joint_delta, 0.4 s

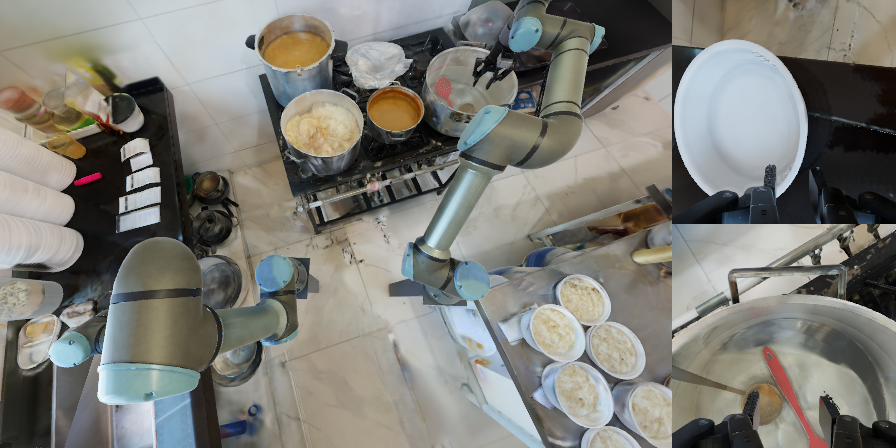R joints 70 -44 43 -88 -90 -8, 788 -450 192, -3 2 -100, 20 98 1, 49. L joints 189 -79 125 -147 -116 -23, -89 792 83, 40 23 -89, -77 -44 -46, 27. Camera -70 92 971, 29 3 -96, 4 -100 -2

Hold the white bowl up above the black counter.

R500500500500500500501 L471548565375506468499
